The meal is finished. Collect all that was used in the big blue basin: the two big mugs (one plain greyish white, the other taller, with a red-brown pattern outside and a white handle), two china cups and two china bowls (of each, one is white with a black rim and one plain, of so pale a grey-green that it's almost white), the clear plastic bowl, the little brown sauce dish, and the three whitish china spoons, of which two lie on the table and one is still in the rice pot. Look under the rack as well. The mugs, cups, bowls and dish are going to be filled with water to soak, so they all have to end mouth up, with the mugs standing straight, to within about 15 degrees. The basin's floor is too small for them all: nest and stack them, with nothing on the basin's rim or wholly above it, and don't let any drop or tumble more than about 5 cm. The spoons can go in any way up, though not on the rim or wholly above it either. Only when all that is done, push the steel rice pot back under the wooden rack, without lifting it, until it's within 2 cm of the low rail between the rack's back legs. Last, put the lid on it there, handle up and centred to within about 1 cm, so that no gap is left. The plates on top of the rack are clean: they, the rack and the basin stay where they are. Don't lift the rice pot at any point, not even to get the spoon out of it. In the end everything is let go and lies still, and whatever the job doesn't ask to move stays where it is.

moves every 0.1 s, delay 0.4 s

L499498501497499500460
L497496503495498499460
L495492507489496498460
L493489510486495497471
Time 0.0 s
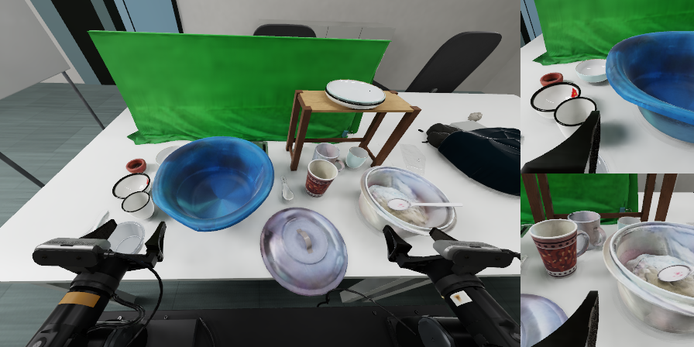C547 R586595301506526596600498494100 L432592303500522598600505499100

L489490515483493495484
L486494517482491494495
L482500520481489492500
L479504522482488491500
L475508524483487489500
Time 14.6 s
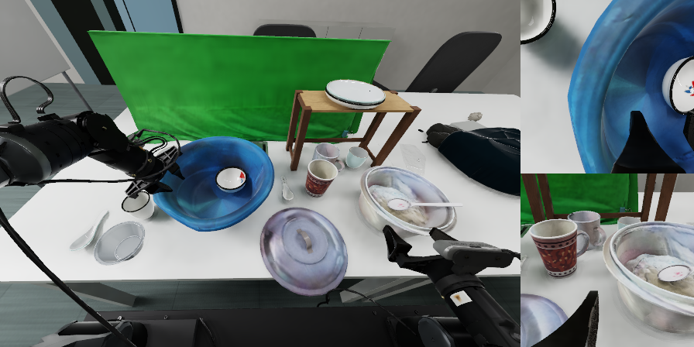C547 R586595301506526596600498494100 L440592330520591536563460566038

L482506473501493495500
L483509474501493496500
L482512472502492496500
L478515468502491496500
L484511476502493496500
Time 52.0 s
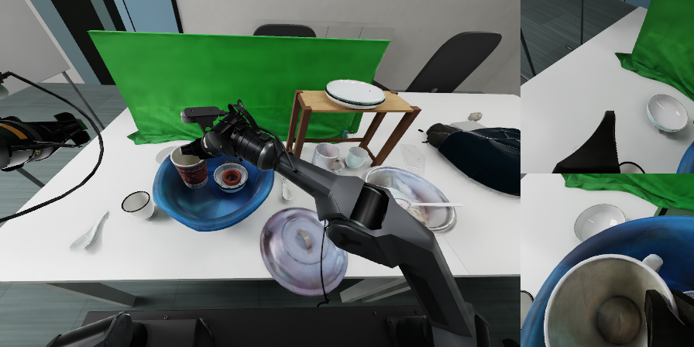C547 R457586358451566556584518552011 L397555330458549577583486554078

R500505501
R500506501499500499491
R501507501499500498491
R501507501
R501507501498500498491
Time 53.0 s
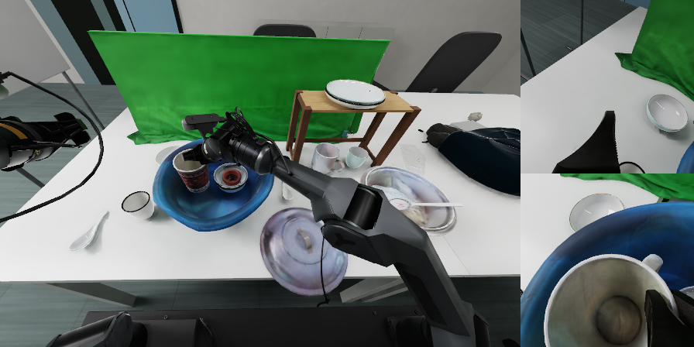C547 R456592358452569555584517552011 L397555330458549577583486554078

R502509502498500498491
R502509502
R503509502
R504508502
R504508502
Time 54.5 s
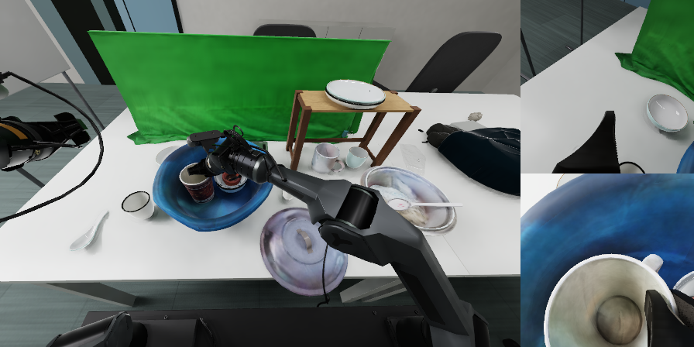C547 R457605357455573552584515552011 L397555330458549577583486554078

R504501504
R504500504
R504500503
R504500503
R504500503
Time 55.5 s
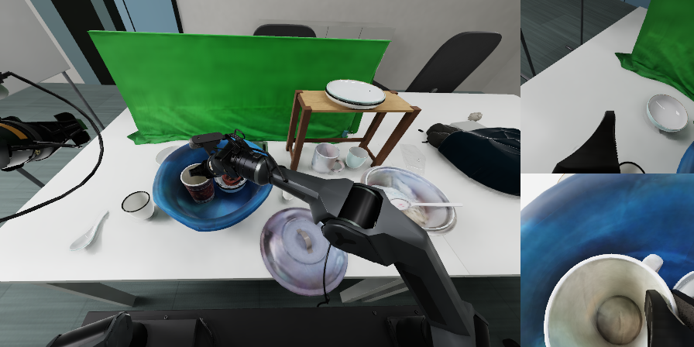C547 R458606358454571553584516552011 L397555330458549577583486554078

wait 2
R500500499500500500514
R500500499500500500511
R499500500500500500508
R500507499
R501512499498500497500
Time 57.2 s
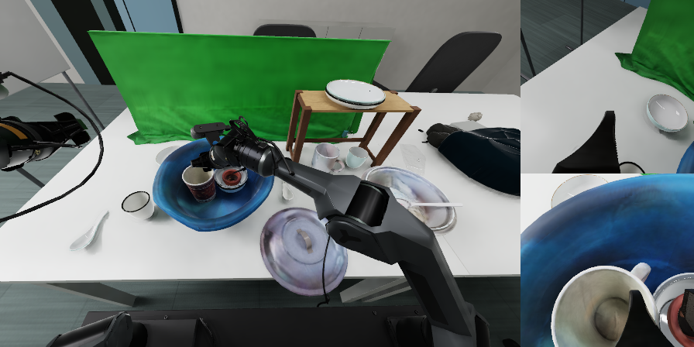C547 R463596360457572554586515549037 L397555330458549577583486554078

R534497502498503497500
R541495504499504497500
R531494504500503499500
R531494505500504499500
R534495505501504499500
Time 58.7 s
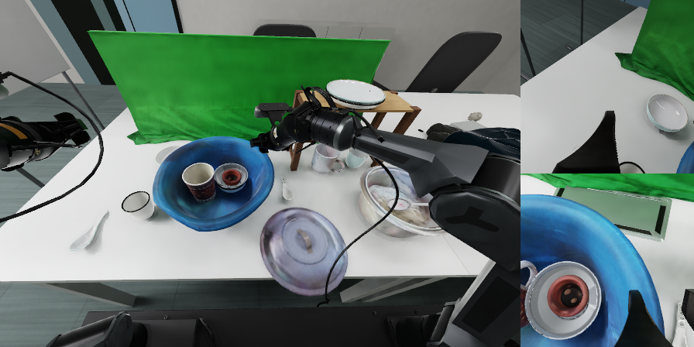C547 R506588367473576559595510530037 L397555330458549577583486554078

R531504504501503500500
R533505504501503500500
R539507505501505499500
R530505504501504500500
R530505504501504500500
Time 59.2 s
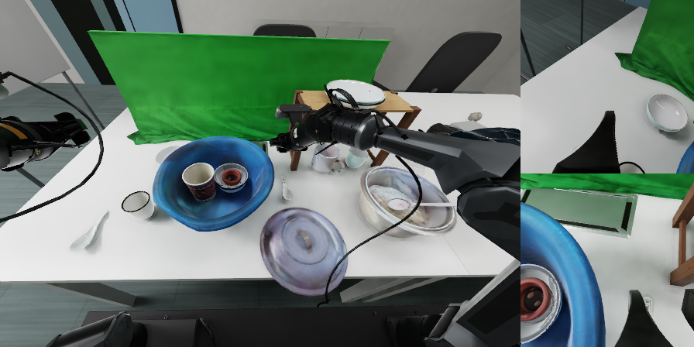C547 R520590369478576561597509523037 L397555330458549577583486554078

R534505505501503499500
R540507505501504499500
R531505504501503499500
R530506504501504500500
R533506504501504500500
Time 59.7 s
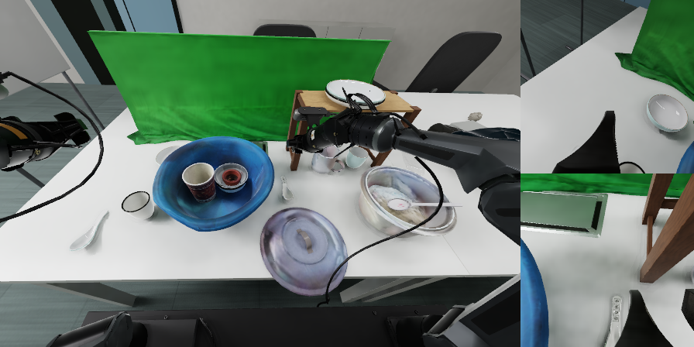C547 R534593372483576563598508517037 L397555330458549577583486554078

R540507505501505500500
R530505503501504500500
R530506504501504500500
R533507505501504500500
R537507506501505499500
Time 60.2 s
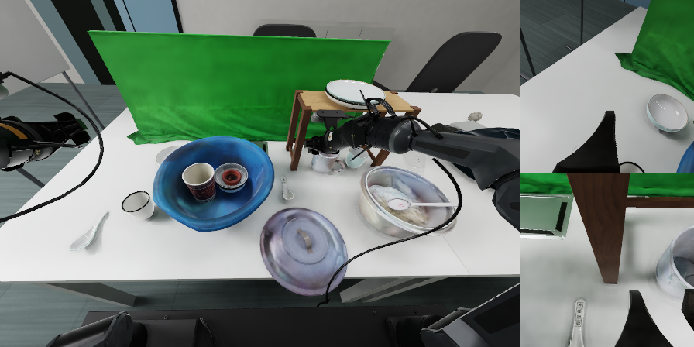C547 R551596374489576564599506509037 L397555330458549577583486554078

R531507504501504499500
R524508504500503500500
R520509505500503500500
R518510505
R515509505499502500500
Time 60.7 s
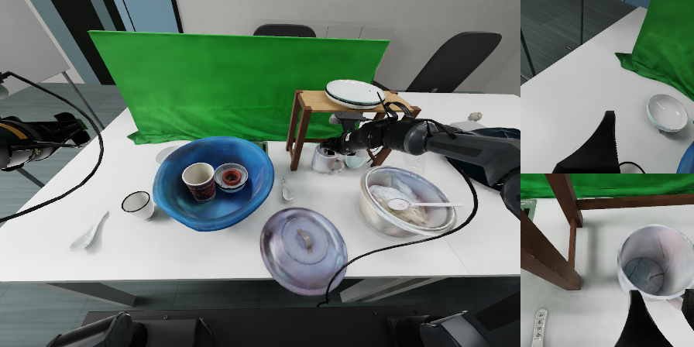C547 R564598376494576565600505503037 L397555330458549577583486554078

R512508504
R510507503499501500500
R508505504
R507503504500502500500
R507503505
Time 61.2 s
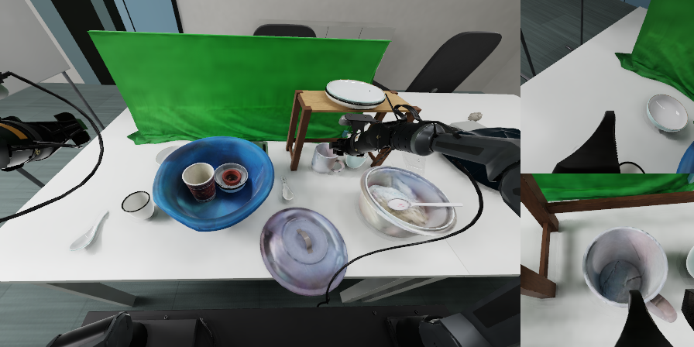C547 R573601378498576565600504499037 L397555330458549577583486554078

R507503504
R506502504
R503501503
R500500503
R499500502
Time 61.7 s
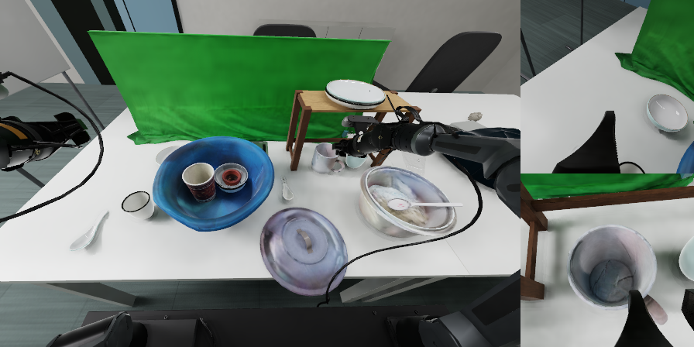C547 R576602378499577564600504497037 L397555330458549577583486554078

R499500502
R499500502
R499500502
hold
hold
hold
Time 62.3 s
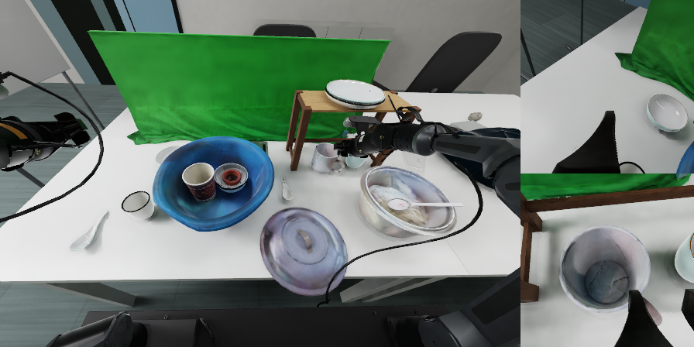C547 R577603379499577564600504496037 L397555330458549577583486554078

hold
R500505508
R500511517
R500516523
R501518525
R501516521
R501513518
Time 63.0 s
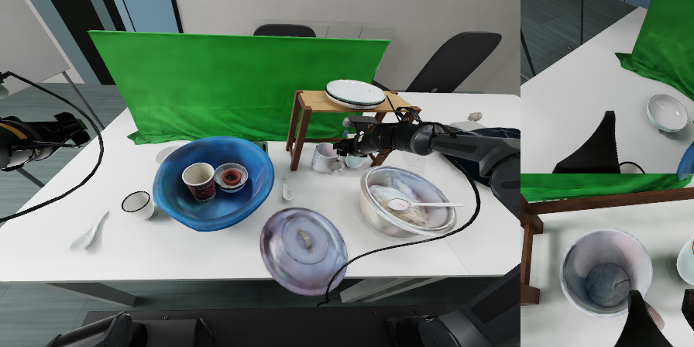C547 R577604382499576565600504497038 L397555330458549577583486554078

R500509513
R500506510
R500503505
R500501502
hold
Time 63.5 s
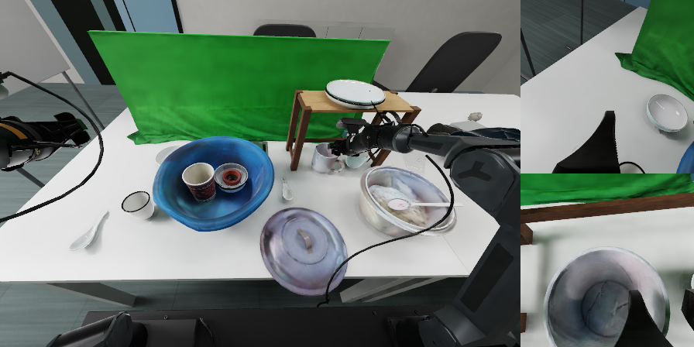C547 R577611389499577564600504497038 L397555330458549577583486554078

hold
R500499500500500500463
R500499500500500500463
R500500500500500500477
R500500500500500499491
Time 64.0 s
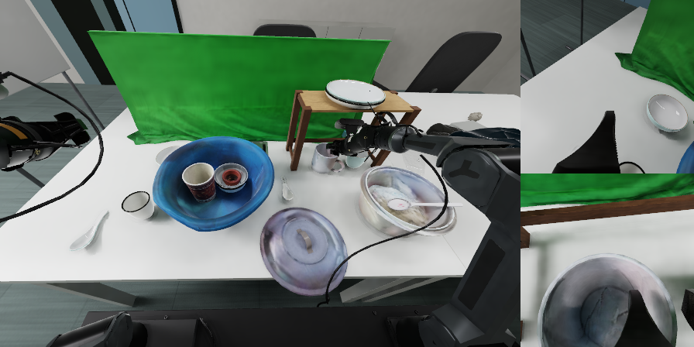C547 R577612391499577564600504497038 L397555330458549577583486554078

R500500500500500499491
R500500500500501500491
hold
hold
hold
hold
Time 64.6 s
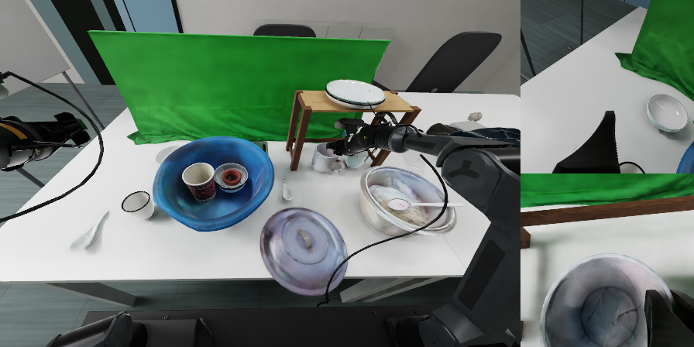C547 R577612391499576564600504496011 L397555330458549577583486554078

R499491494501500500491
R499482489
R494479476503498500491
R488476467505496501491
R486476472506495501491
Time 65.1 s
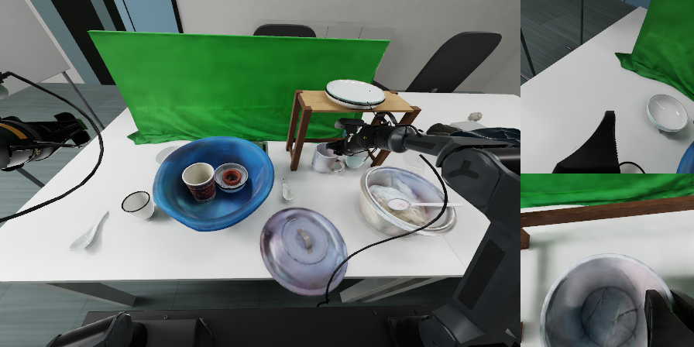C547 R577612391500576564600504496011 L397555330458549577583486554078

R479470478507493501491
R473464480507492502491
R471461479506492502491
R469460478504490502491
R469460478502489501491
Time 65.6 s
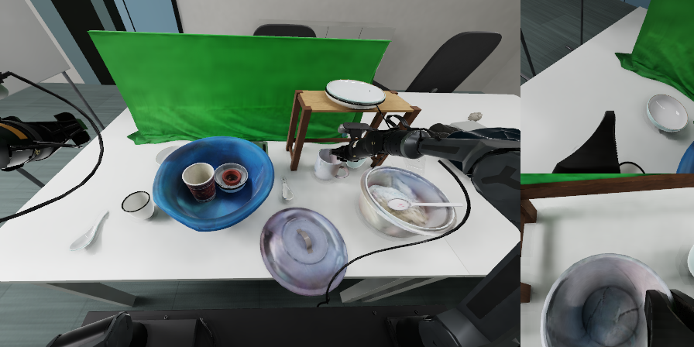C547 R576609380498578563600503499011 L397555330458549577583486554078

R469461476500488500491
R478471483501492501491
R476469487501492501491
R472463490502490502491
R468457489502488502491
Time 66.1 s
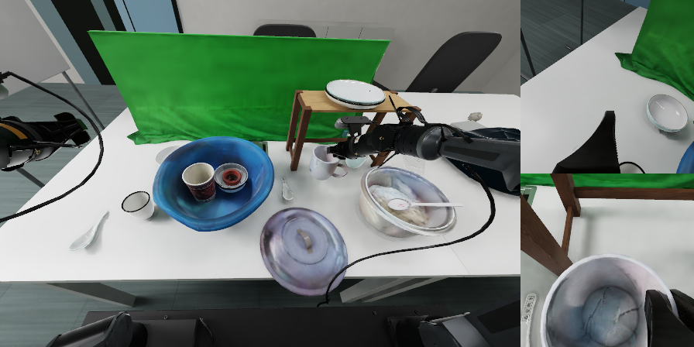C547 R564597370489577563599503514011 L397555330458549577583486554078

R473464492503491502491
R472464492503491502491
R470463491503490502491
R465459489503488502491
R472465491503491503491
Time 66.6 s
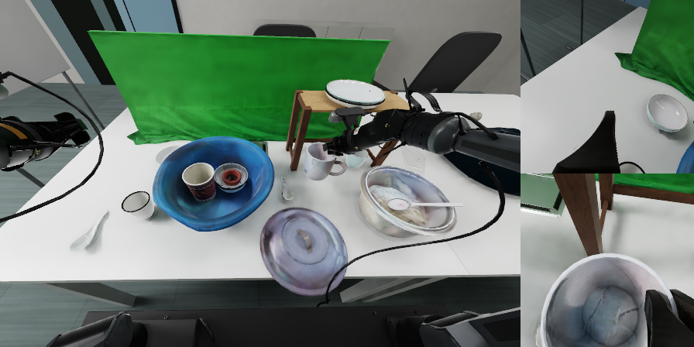C547 R555588366481578559596503527011 L397555330458549577583486554078

R471465490503491503491
R469464489502490503491
R464460488502487503491
R471467490502490504491
R468472489502490504491
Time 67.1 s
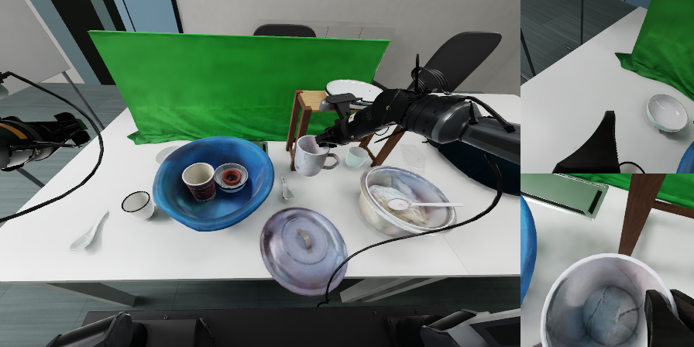C547 R545580363474579556592503538011 L397555330458549577583486554078

R464476488502489503491
R458474487501487503491
R467478490501490503491
R466482489501490503491 L501506500498501499460
R461485488502489503491 L501511500496501498460
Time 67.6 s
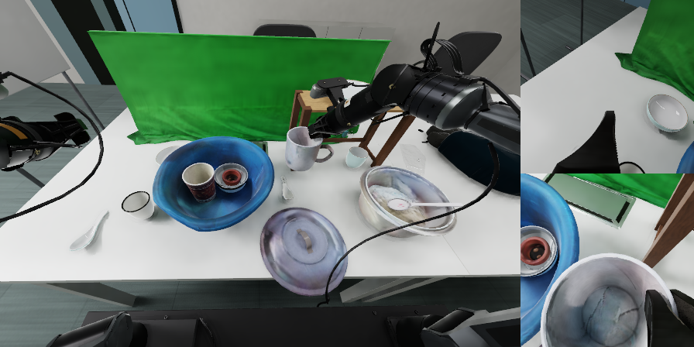C547 R536571360467578553587504549011 L397555330458549577583486554078

R455486488502488502491 L501516500494501497474
R464487489502490503491 L500515500494500497493
R464488488501490503491 L500525500491500496500
R462489488501489503491 L500533500488501495500
R455489487501488503491 L500540500486502494500
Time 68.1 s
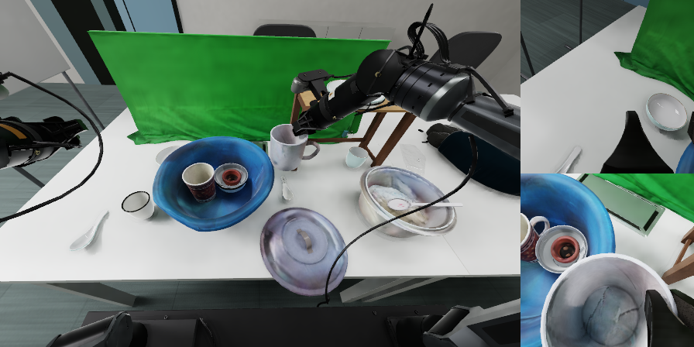C547 R520567356459578547578504562011 L397556330459550577583486553039

R465489488501490503491 L501533499489501495500
R464492487501490504491 L501537498488501494500
R461494486501489504491 L501542498486501493500
R456495485502488504491 L501549498483502492500
R466493487501490504491 L502539497486502494500
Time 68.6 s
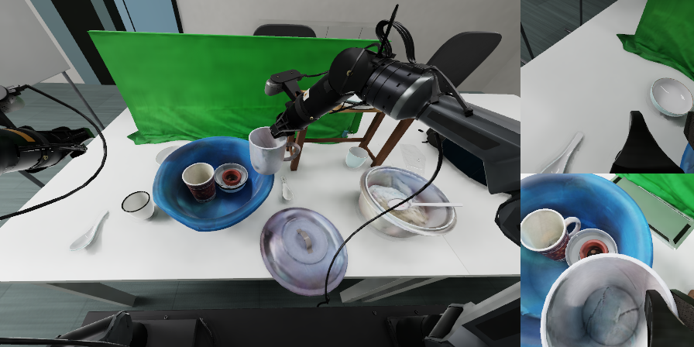C547 R508567354454578541570504571011 L397563330462558572583487554038

R466497486501490504491 L502538496487502494500
R464500486501489504491 L502541496486502493500
R460505485501488504491 L502548496484503492500
R468500488502491504491 L502538496487502493500
R470504488502492504491 L503538495487502493500
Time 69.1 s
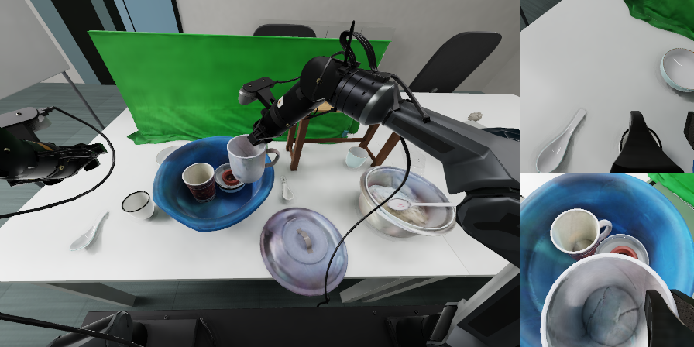C547 R493570349448579534560505580011 L397576330469571563583489554038

R471507488502492505491 L502539495486502492500
R470510489503491505491 L502543495485503492500
R475508490502493504491 L503535495488503493500
R480508491502495504491 L503530495490502494500
R484506493502497504491 L503527495491502495500
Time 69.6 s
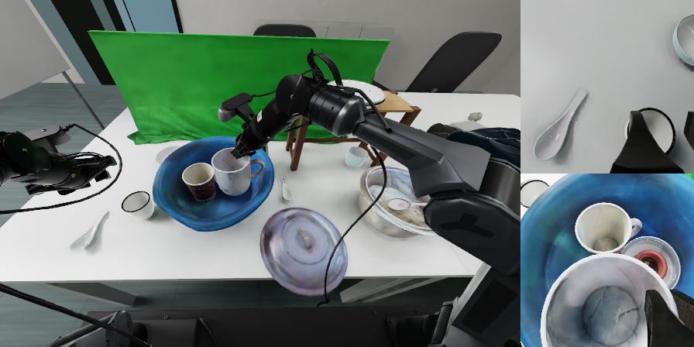C547 R483578345446580527550505587011 L397589330476582551584491553038

R486504496502497505491 L503526494491502495500
R487503497502498505491 L503523494492501495500
R488501496502498504491 L504521494492501495500
R489498496502499504491 L504518495493501496500
R490496496502499504491 L503516495494501496500
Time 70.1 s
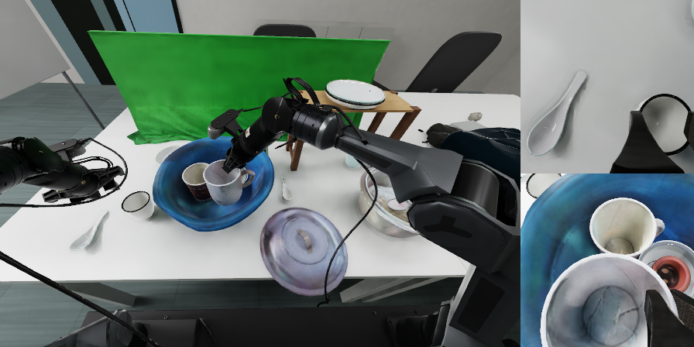C547 R477586343444579524544504590011 L397598329483589543585491552038

R491496497502499504491 L502515496495501497500
R491496497502498504491 L502514496495501497500
R491496497501498504491 L503513496495501497500
R492493497501499505491 L503511497496501497500
R493490496501500505491 L503508497497500498500
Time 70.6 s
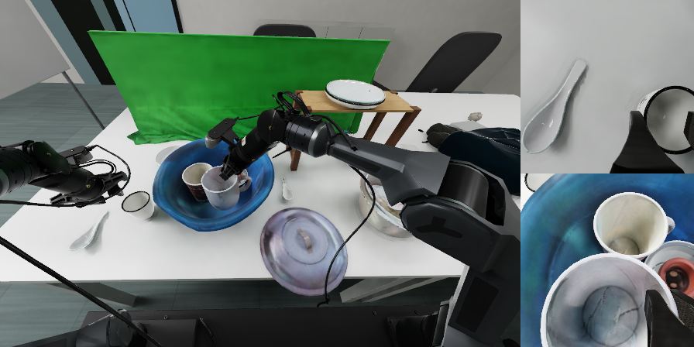C547 R475591342444579524543503590011 L397603329487592537585491552038

R494488497501500505491 L503506497497500498500
R494487497501500504491 L502506497497500498500
R494486497501500504491 L502506496497500498500
R494486497501500504491 L502505497
R495487498501499504491 L502504498
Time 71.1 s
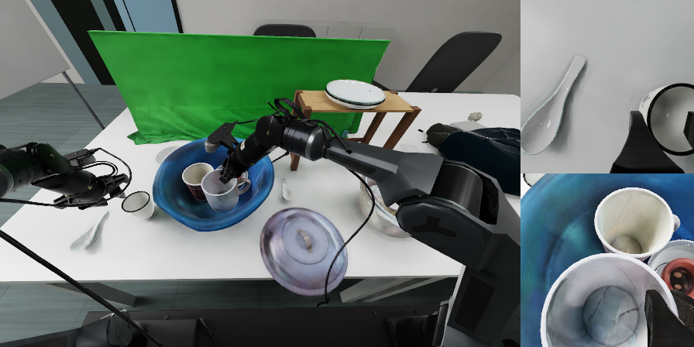C547 R474594342443579523542503591011 L397605328488593535585491551038

R496487499501500504491 L501502499
R498489500502500503491
R499493501
R500497501
hold
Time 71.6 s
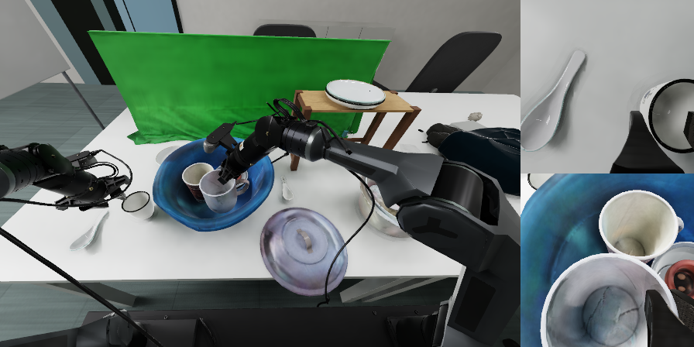C547 R473593341442578522541505591011 L398606328490594533585491551038

R501502499
R500502500
R500502500
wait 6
R500504500
R499507500
R499510501
R499512501
R498513501
R498514501
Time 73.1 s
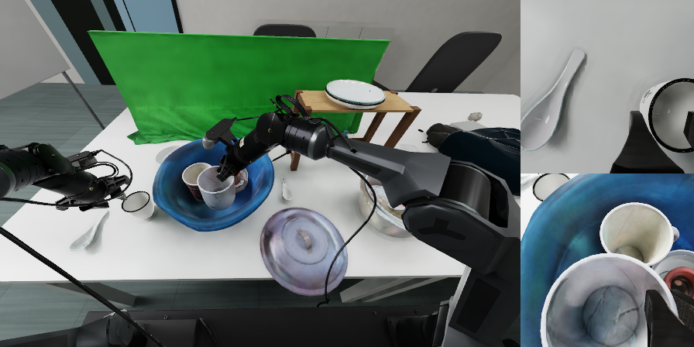C547 R472590342440576524541503591011 L398606328490594533585491551038

R498513501498500499491
R499513501
R499512501
R499511502
R499511502
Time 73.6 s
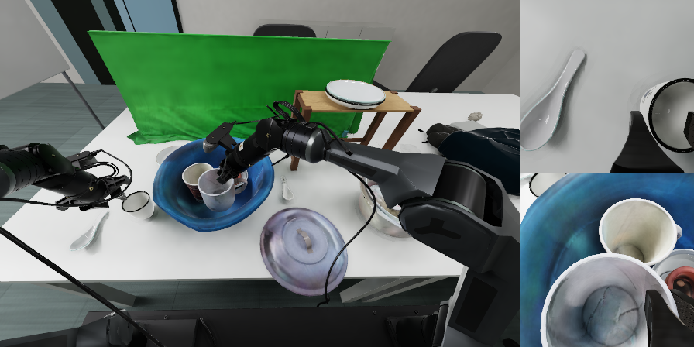C547 R472593342440576524541503591011 L398606328490594533585491551038

R500513503
R500514502
R500514502
R500514502
R500511502
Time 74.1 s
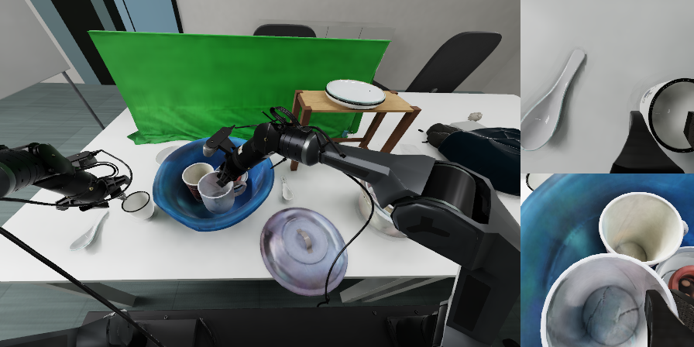C547 R471597342440577523541504591011 L398606328490594533585491551038

R500511502
R501512502
R501513502
R501514502
R501514503
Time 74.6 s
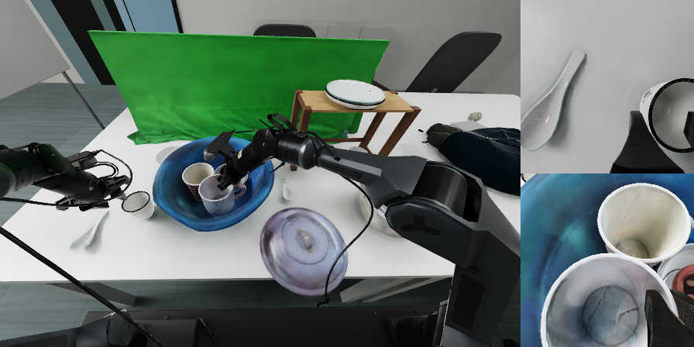C547 R471600343440577523540504591011 L398606328490594533585491551038

R501514503
R501513504
R502513504
R502513504
R503513504
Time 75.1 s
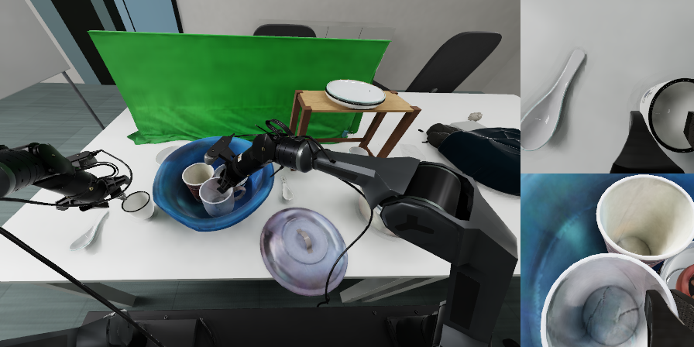C547 R470604343440577523540504592011 L398606328490594533585491551038

R503514504
R503514504
R503514505
R504511504
R504507503
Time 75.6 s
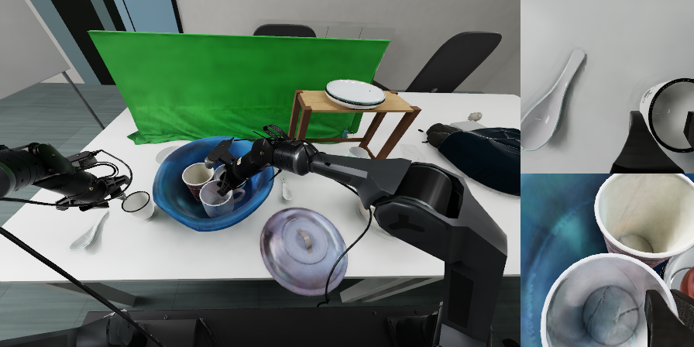C547 R470607343440577523540504592011 L398606328490594533585491551038

R504505503
R504504503
R504504503
R504504503
R503504502
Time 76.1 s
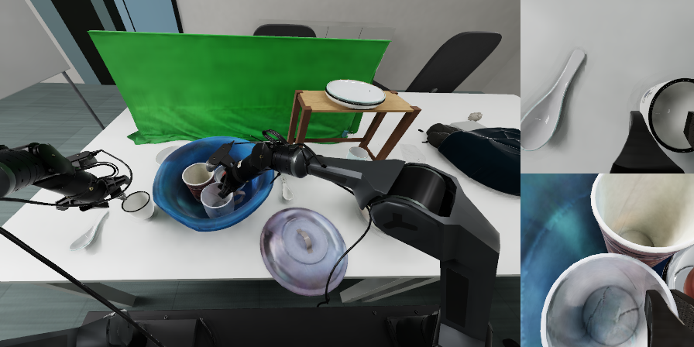C547 R470610344440577523540504592011 L398606328490594533585491551038

R502503501
R501502500
hold
hold
hold
hold
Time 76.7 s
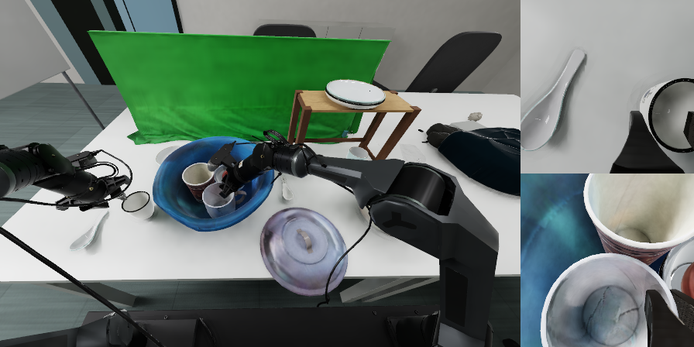C547 R470611345440577523541504591011 L398606328490594533585491551038

R500500500500500500514 L500510501
R500500500500500500511 L500519502
R500500500500500500508 L501525502
R500502499 L501527500
R501495498 L501521500
R502486498 L502516500
R508475499499500498500 L502509500
R514467500499501497500 L502506500
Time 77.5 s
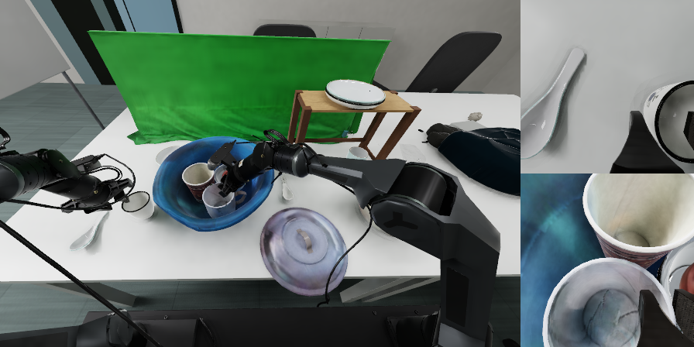C547 R470610345439576524541505591020 L398612328490594532585491552038

R514476500499501497500 L502504499
R523482503499503497518 L503504499
R531487506499505497518 L503504499
R537488507498506496510 L502504499
R542490508498507496500 L502503499500500501462
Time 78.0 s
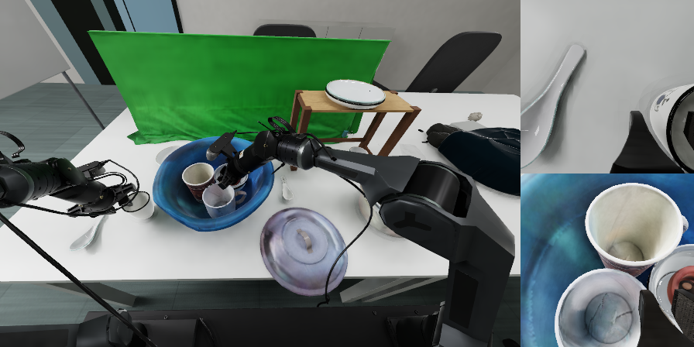C547 R472599346439575525543504590020 L397615328490594533585491552038

R544493508498507496500 L501502500500500501462
R544496508498507496500 L501500500500500501476
R545499508498507496500 L499500499500500500495
R545501508498508496500 L499500499500500500495
R544502507499507496500 L499499499500500500495
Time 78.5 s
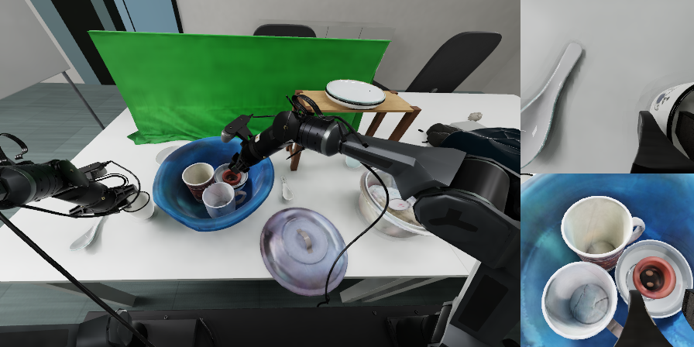C547 R483590350441575531549503587038 L398616328490594533585491552015

R544506507499508497500
R545508508499508497500
R542509509499507497500
R542510511499507498500 L500492499
R541512511499508498500 L500485500
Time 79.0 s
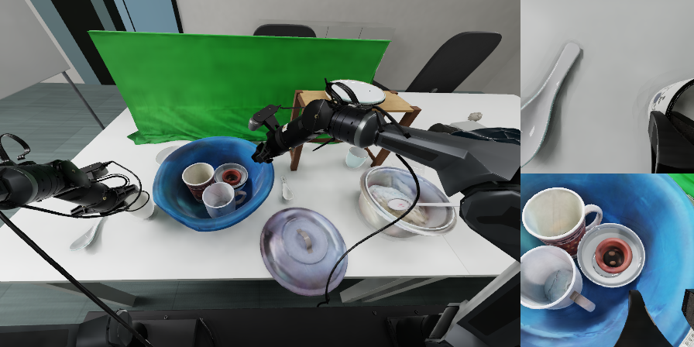C547 R502586355447576538560502580038 L398616328490594533585491552006

R538512509500507498500 L500481500
R539513509500507498500 L493468500502500501495
R540514509500507498500 L487458499503500502495
R537514509499507498500 L485456498503501503495
R536514508499507498500 L491453497503502503495
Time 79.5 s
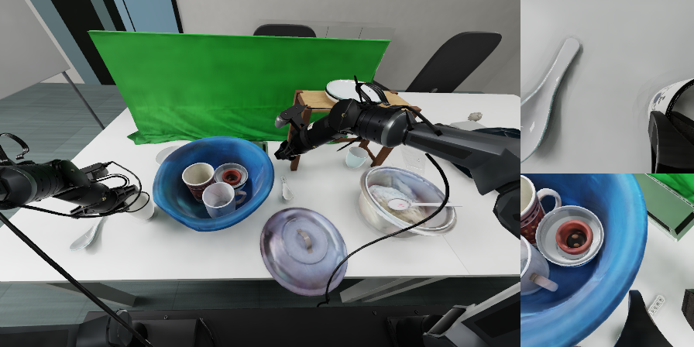C547 R519588360453576544570501572038 L399615327491595531585491551006

R535514508500507499500 L497451497503503502495
R536514508500507499500 L501449496503503502495
R536514508500507498500 L507448497503504502495
R536514507499507498500 L512449498504505502495
R536514507499507498500 L515449499504505501495
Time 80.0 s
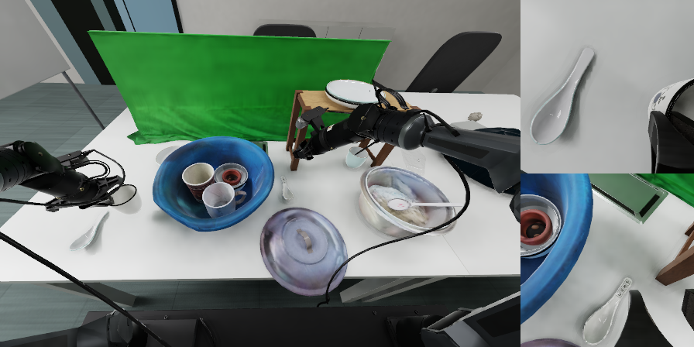C547 R534591365459577550577500563038 L396601325490594532585491551006

R536514507499507499500 L524454501505505501495
R535514507500507499500 L531458503505506500495
R534515507499507499500 L535462504505506500495
R533516506499506498500 L539469506505505500495
R533517506498506498500 L542476508504505500495
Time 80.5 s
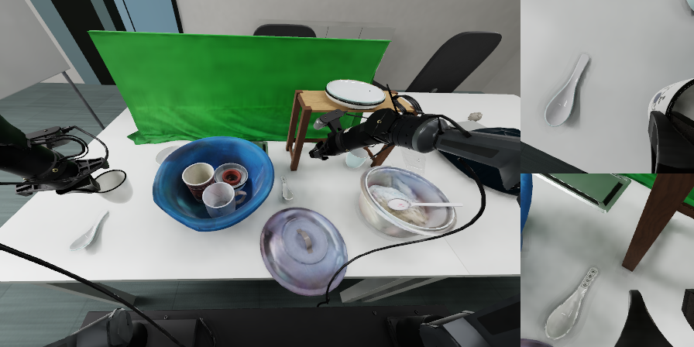C547 R547594368465576555583499555038 L399586324491593534588491547006

R533519506498506498500 L543481508504505500495
R522518503498504499500 L529485506504503500495
R522517503498504499500 L530488506504503500495
R524517503498504499500 L534490507503504499495
R529519505497506499500 L542492508503505499495
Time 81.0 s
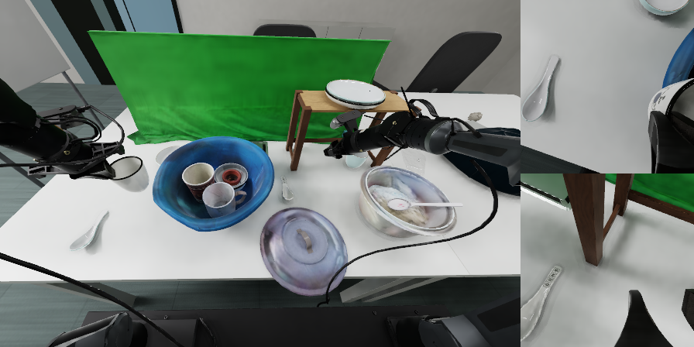C547 R561596372472575560589497546038 L414576326495593537592489538006

R521517503497504499500 L530491507503503499495
R521517503497504499500 L530495507502503499495
R524515505498504499500 L533498508501503500495
R529515507499505499500 L541502510500505500495
R521512505499504499500 L530499509501503499495
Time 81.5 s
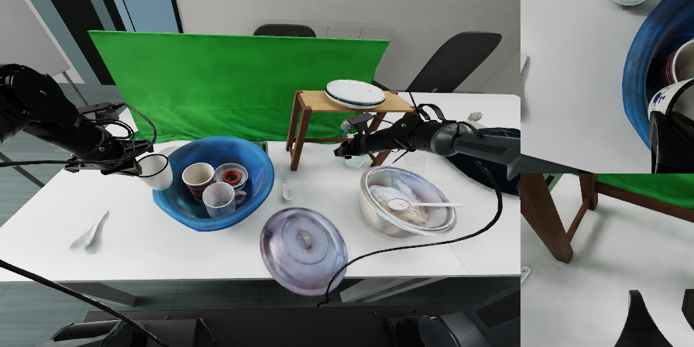C547 R573599375478575562593496538038 L430576327499593538595489531006

R520511506499504499500 L529501510502503499495
R521512507499503500500 L533504511502503499495
R523513508498504500500 L537506512503504499495
R519512506498503499500 L530504511503503499495
R515511505 L524504511503502500495
